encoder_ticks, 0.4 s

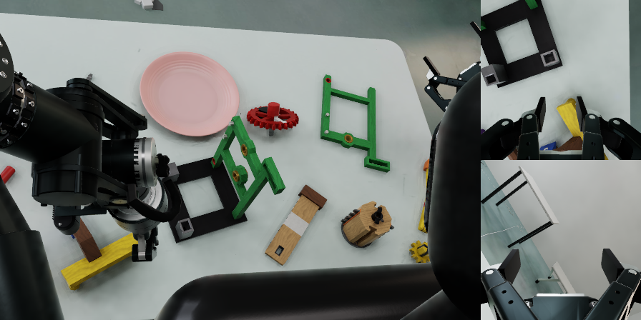R joints 25 -51 51 58 13 38 7, 515 -414 273, 94 33 1, 17 -51 84, 87. L joints -98 19 38 -104 -79 24 5, 273 88 82, 6 -25 -97, -99 8 -8, 42. Camera 3 203 857, 42 -30 -85, -15 -95 27
2327,1471,2623,2711,2191,2486,2128,87,936,2261,2478,866,1154,2319,2102,42

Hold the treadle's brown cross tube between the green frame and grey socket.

2327,1471,2623,2711,2191,2486,2128,87,848,2335,2576,799,1380,2226,2201,43
